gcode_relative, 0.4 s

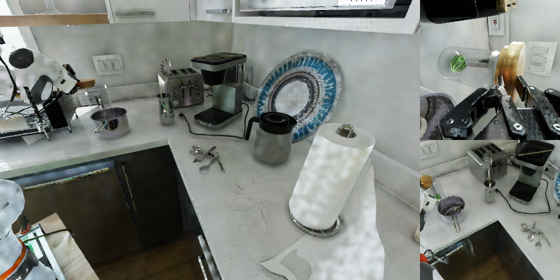R 454 579 246, 56 67 -49, 31 38 87, 25. Camera 147 -557 527, 63 57 -53, 66 -75 -1

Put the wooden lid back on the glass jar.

G91 G1 X22.4 Y4.0 Z-3.7 A-0.8 B0.5 C-1.2 S0.4
